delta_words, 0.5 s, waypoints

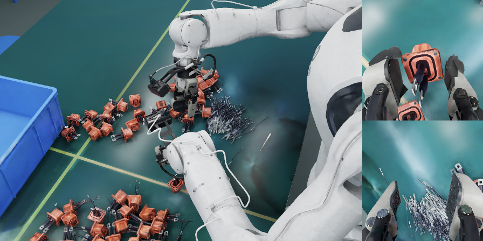R 13 886 892, -2 89 -46, -52 38 76, 55. L -33 923 767, -23 74 63, 89 -10 44, 45. Camera 1001, 0 72 70, 100 0 0

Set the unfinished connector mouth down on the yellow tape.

R right 14 down 20 away 47 tipaway 20 ccw 28 tipleft 5 open 1 L left 19 up 12 near 35 tipnear 16 ccw 18 tipright 10 close 21
